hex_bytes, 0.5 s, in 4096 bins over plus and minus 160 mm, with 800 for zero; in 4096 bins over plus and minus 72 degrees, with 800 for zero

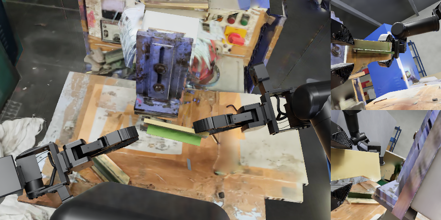R 120 641 432, -97 18 -17, 10 90 43, 61. L -31 654 419, 91 -14 40, -1 94 35, 33. Camera 841, 6 80 60, 100 -7 0

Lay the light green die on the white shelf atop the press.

7FF7F08088058028008EA8B77A884A82685588AB2B
